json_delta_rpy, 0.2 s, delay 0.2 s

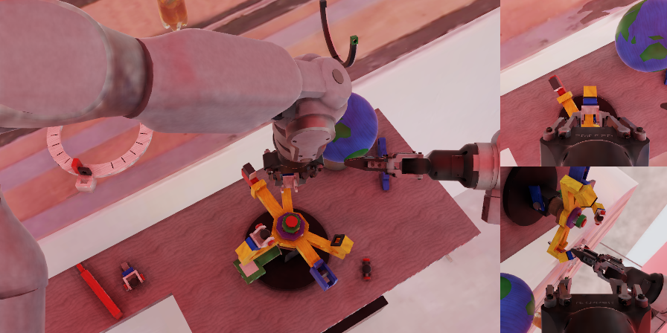R 520 -60 120, -8 99 -15, -52 9 85, 62. L 494 35 61, 9 2 -100, 26 -97 0, 28. Camera 99 29 882, 45 8 -89, 18 -98 0

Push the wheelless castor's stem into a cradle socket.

{"left": {"position": {"x": 1.4, "y": 0.6, "z": 0.1}, "rotation": {"roll": -0.1, "pitch": 0.1, "yaw": -0.1}, "grip": 0.41}}
